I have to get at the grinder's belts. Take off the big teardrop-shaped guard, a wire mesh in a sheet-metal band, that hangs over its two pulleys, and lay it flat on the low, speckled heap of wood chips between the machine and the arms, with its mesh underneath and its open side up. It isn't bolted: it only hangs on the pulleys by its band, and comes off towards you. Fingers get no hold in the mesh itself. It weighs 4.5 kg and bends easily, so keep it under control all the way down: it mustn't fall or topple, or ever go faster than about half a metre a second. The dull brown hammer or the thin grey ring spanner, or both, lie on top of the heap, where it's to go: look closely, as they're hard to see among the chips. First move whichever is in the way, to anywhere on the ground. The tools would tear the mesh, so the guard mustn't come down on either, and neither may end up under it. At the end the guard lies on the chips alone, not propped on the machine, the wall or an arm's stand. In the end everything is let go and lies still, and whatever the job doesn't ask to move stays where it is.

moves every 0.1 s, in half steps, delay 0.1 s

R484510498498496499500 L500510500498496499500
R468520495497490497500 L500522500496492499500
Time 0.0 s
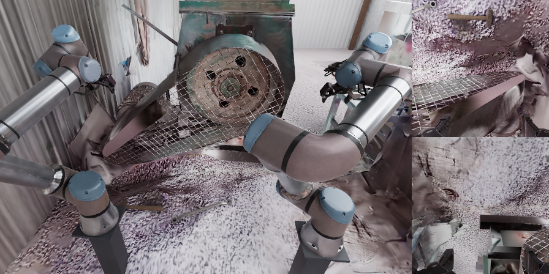C533 R641612483504587548400500508087 L389612505506588548400502509088

R432544489495478494500 L498544499495484496500
R401564484492468491500 L499564498491476495500
R365588478491456487500 L499596498488466492500
R337606474488448484500 L497620497486456492500
R317618470486442483500 L497642495482448491500
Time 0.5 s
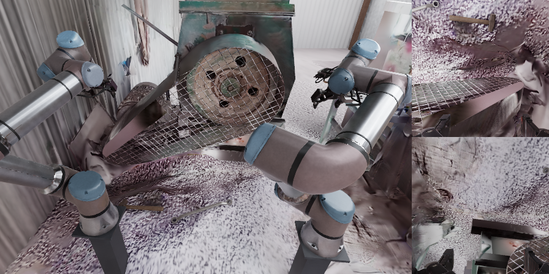C533 R630619481501589546400503496087 L389620504504589545400504500088

R307624468487438482500 L497658495480442490500
R302628466487436482500 L497668495478438490500
R298630463485434481500 L495674494478436490500
R298630463485434481500 L495676494476436489500
R296632462485434481500 L495676494477434487500
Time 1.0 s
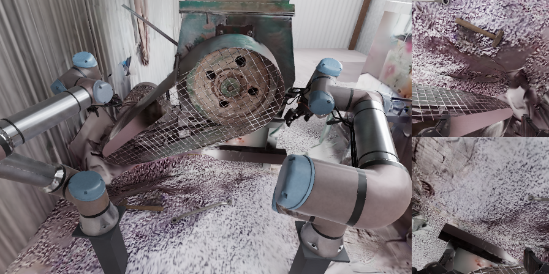C533 R601638477495592539407510464087 L388643504497594535405508470088

R296632462485434481500 L496676493477434487500
R296632462485434481500 L496676493477434487500
R296632462485434481500 L496678493477434487500
R296632462485436481500 L496678493476434489500
R296632462485436481500 L496678493476434489500
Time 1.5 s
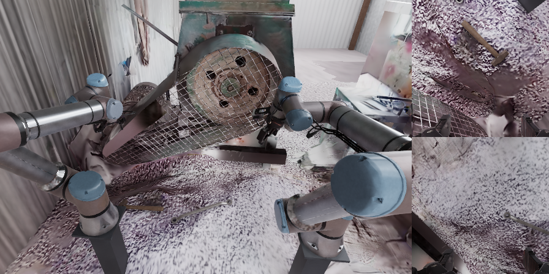C533 R571657472493595529426514434087 L388669503493597522421508439088

R296632462484436483500 L496678491478434490500
R296634462484434483500 L498676491478436490500
R296632464486434483500 L498676491479436488500
R296632464487434482500 L497676489479438488500
R296632464487434482500 L498676487479440488500
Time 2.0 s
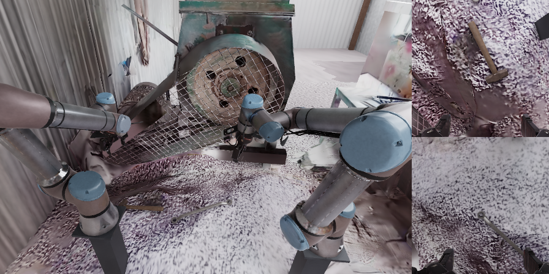C533 R541677467494598518454513412087 L387696502494600508446503416088

R297634467487434482500 L497676482480446490500
R299638469485434481500 L497676480482450491500
R308650480484436483500 L498676477486458492500
R317660491486436483500 L498676472487462494500
R335676509486440483500 L499672468489470495500
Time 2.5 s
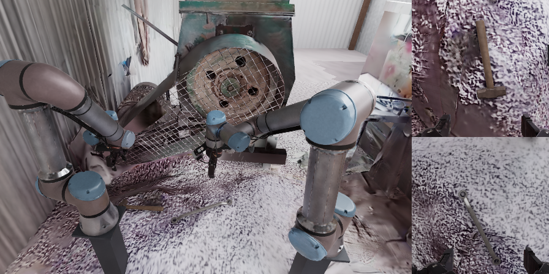C533 R511697463499600509487509401087 L387722500499600497471496404088

R350688523486442483500 L497666466491474495500
R370686533487446486500 L499648468493478496500
R386682540489452487500 L498632470493482496500
R411650535491460489500 L499604475495486496500
R431622530494470492500 L499580481497490497500
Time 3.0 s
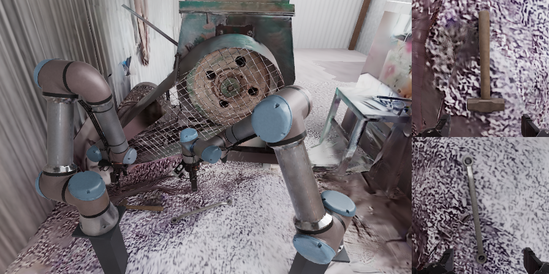C533 R489723466505600503516502401087 L387746495502600492484492402088

R457582521495480494500 L499552487498494499500
R473550513497488497500 L500532492
R486528506499494498500 L499516496
R493514504 L501508498
R496506501 L500504500
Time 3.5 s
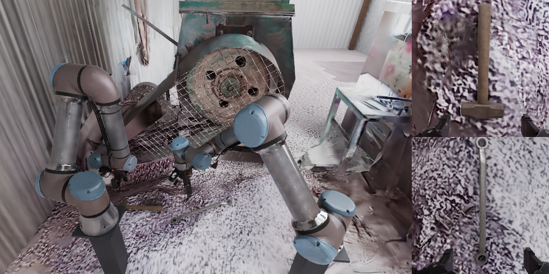C533 R482735470507600501527499404087 L387754493503600491487491401088

hold
hold
hold
hold
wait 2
R510514503500500500470 L504512499499500498470
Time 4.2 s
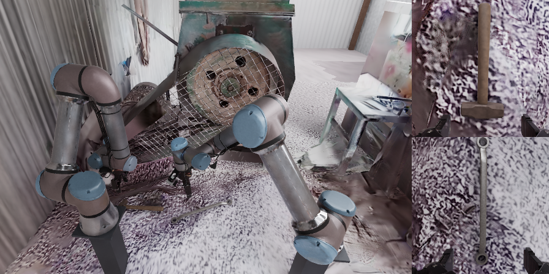C533 R482736470508600501527499404087 L387754493503600491488491401088

R517528505500500500470 L509524498499500498470
R537564511501500498470 L520554495497500497470
R556596516502500494490 L529580492
R573624521502500492480 L541610489495502496485
R585644524501502490495 L548630485493502496500
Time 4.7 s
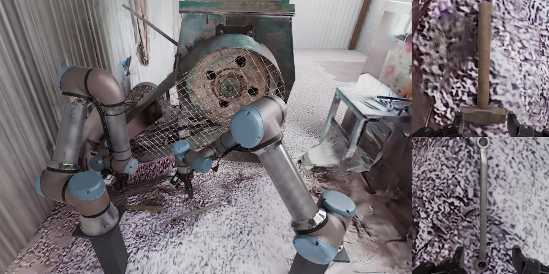C533 R485742471509600501527499404060 L389760493504599490487490401058

R588654525501502490500 L548636485493502496500
R588656525501502490500 L544636484493502496500
R573646521500502492500 L534624483
R558632515 L525612484
R541612510 L517594486
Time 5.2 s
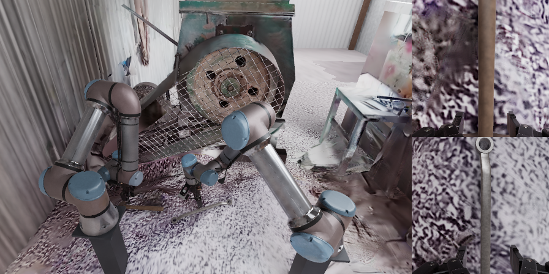C533 R497764474514599502527498404057 L395779491505599487486487402057

R527594506 L510578486
R518566503500500500460 L505554489500500500460
R510542503502500501460 L504534493500500500460
R505522504502500501460 L501518496500500500460
R503512503 L501508498
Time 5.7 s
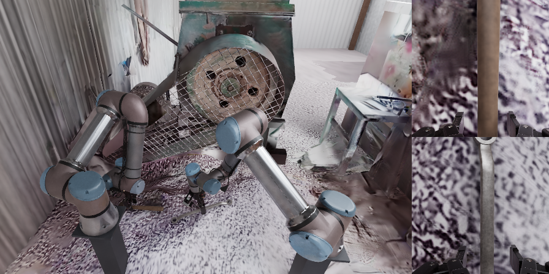C533 R501777475515599502526498404053 L397790490506599486486487402050

R501506502500500500460 L501504498500500500460
R501502502500500500466 L500502500500500500472
R502502501500500500481 L500502500500500500472
R502502501500500500481 L500502500500500500472
R502502501500500500481
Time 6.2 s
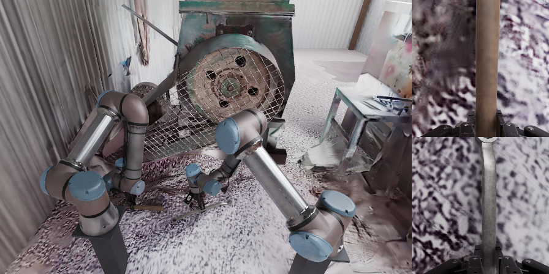C533 R501778475515599502527498404019 L397790489506599486486487402028

hold
R500500500 L500500500
hold
R501490496 L499490498
R502482492 L497480497
R502480492 L497470495
R502480492 L497472495
R499482498 L499480498
R499488498 L499488498
R498492499 L498492499
R498492499 L500496500
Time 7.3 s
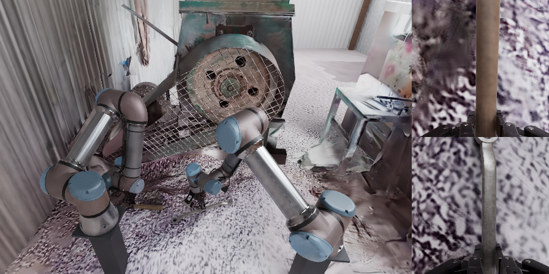C533 R502776474515599502527498404018 L397787489505599486486487402028

R498494499
R498496499
hold
hold
hold
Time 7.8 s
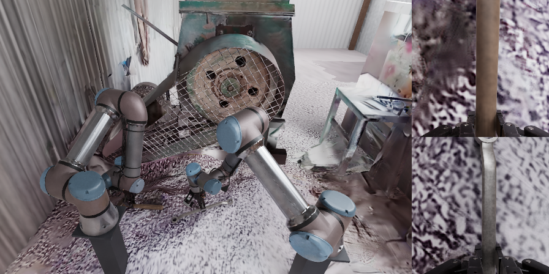C533 R502776474515599502526498404018 L397787489506599486486487402028

hold
R506492502 L502484499
R512482501 L505468497
R527456501 L512428495
R539432501 L518392495
R562404501 L551368483502510501490
R581384500500504500490 L583352472504520499490
R610386500501514502490 L629382456508536500490
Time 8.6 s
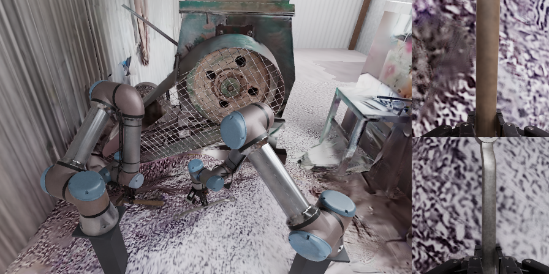C533 R506768474515599502526498404018 L399775488505599486485487402028

R635394501501524502490 L664414443510548501490
R658422500503536505490 L690446434513558499490
R673448500503546505490 L706468428515564500490
R683472501502554507490 L710480421515568500490
R689486500502558507490 L712488413515572500490
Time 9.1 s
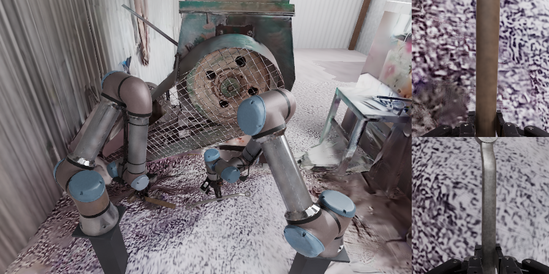C533 R526754474514599501513499401018 L423762480502600490461492408028

R692494499504560507490 L705494395513574499490
R692498499504560507490 L699500380513578499490
R692500497504562507490 L684506359511580497490
R692500497504562507490 L671510341509580498490
R692502497504562507490 L645516321507580498490
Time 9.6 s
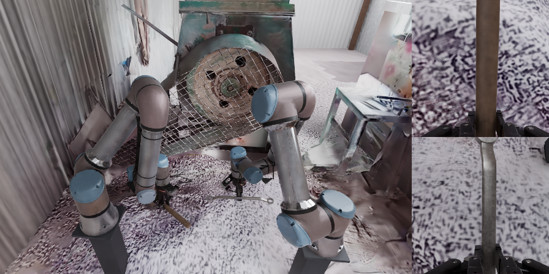C533 R555753474510600499483501402018 L454762465500600497429498430028

R692504497504562507490 L626522307506580500490
R692508499504560507490 L605526295504580499490
R692512499504560507490 L589530286502578499490
R692520499504558507490 L573534282502578499490
R692526497502556507490 L562536276501576498490
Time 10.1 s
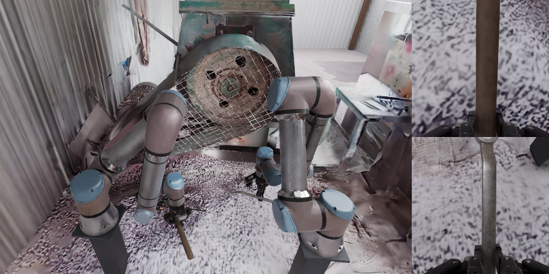C533 R584754474506600499452501412018 L472765436500600500407500464028

R690534496502554507490 L548540275500576500490
R690540496502554507490 L536544273500574500490
R688548496503552505490 L520550273500574500490
R687554495503550505490 L508554271500572500490
R685562495503548505490 L491560273500570500490
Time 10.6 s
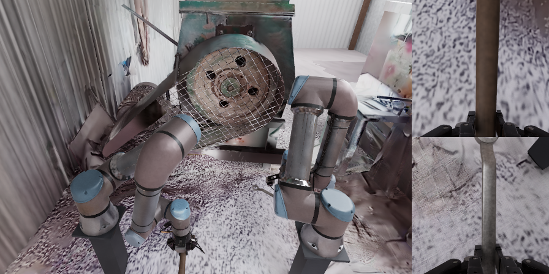C533 R612759475502600499430501429018 L480770403500600500400500503028

R682568496503546505490 L477564275500568500490
R680574498503544505490 L460568278500566500490
R678580497503544505490 L448572283500564500490
R676586496503542505490 L432576289500560500490
R674588496503540505490 L420578294500558500490
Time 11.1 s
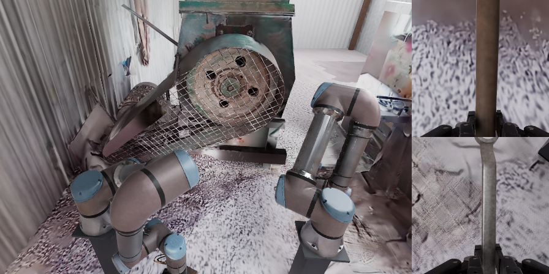C533 R639769475499600500415499448018 L477780370500600500407500537028

R672592495503540505490 L411580297500556500490
R672592495503540505490 L406582300500554500490
R668600496503538505490 L401584303500552500490
R661606496500538506490 L398584304500552500490
R638626496501532504490 L398584306500552500490
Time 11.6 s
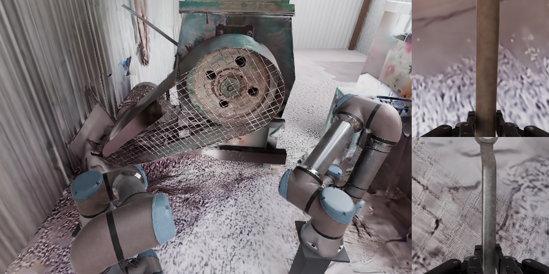C533 R665782475497600502406498467018 L464792339500600500422500562028

R616646496501526504490 L398584306500552500490
R580660496501518502490 L403594316500548500490
R549670495501512502490 L408604328500544500490
R526658497499506502490 L426620360500534500490
R511644497 L442632390500526500490
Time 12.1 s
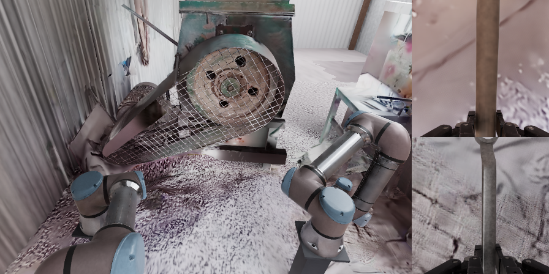C533 R681803475496600503402496479018 L450805311500600500440500580028

R503616497 L459642424500516500490
R501592498 L474648447500510500490
R499572498 L483632466
R499558498 L490612478
R499540498 L493578488
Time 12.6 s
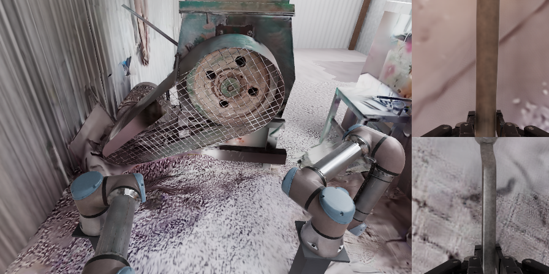C533 R682820475495600503402496479018 L444825299500600500447500585028

R499526498 L495550494
R499516498 L497528497
R499508498 L496516499
R499504498 L498508499
hold
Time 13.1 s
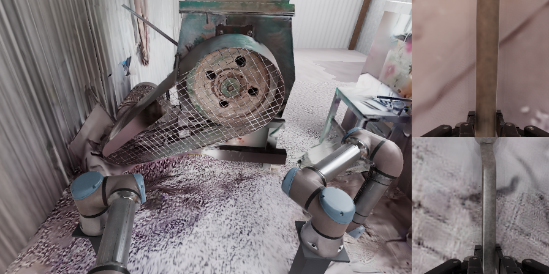C533 R682824474495600503402496479019 L444833298500600500448500585028

hold
L500496500
L500494500
L500496500
L500498500
L501500498
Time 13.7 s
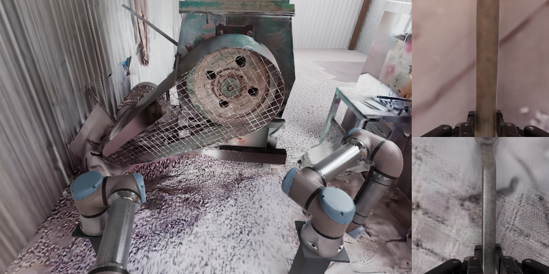C533 R682824474495600503402495480018 L443833298500600500448500585028

L501504498
R503498503 L501506498
L501508498
L501510498
L500512500
L500512500
L500512500
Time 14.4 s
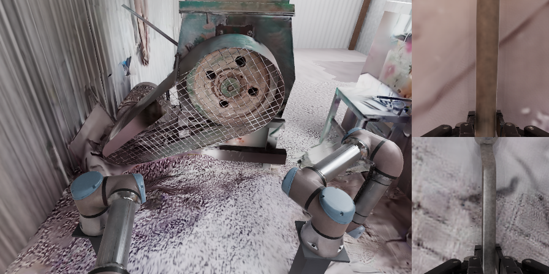C533 R682823474495600503402496480018 L443834298500600500448500585028

L500512500
L500512500
L500512500
L500512500
L500512500
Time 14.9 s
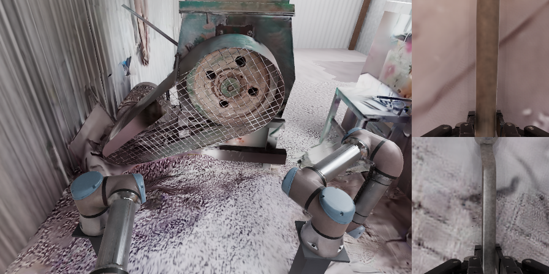C533 R682823474495600503402496480018 L443835298500600500448500585028

L500512500
L500512500
L499512502
L499512502
L499512502
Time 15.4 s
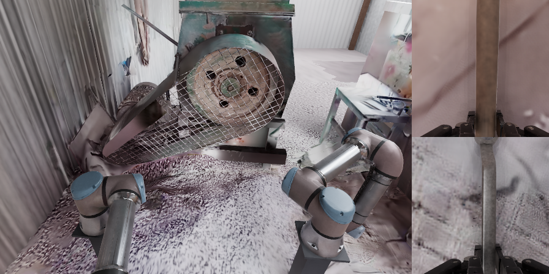C533 R682823474495600503402496479018 L443836298500600500448500585028

L500512500
L500512500
L500512500
L500512500
L500512500
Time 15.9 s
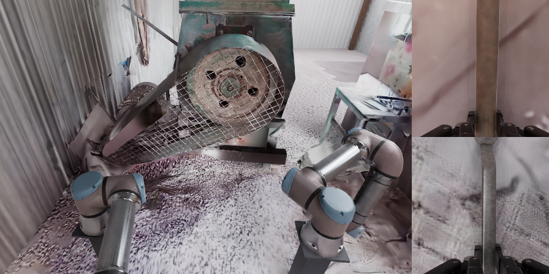C533 R682823474495600503402496479018 L443838298500600500448500585028

L502510501
L502510501
L501512502
L501512502
L499512502
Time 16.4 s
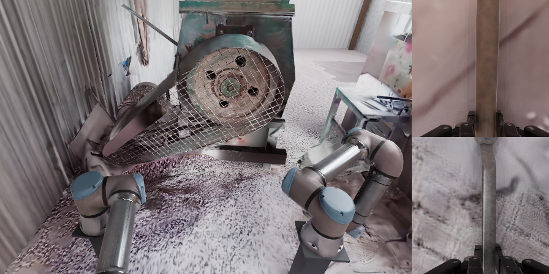C533 R682824474495600503402496479018 L443839298500600500448500585028

L499512502
L500512500
L500512500
L500512500
L502512501
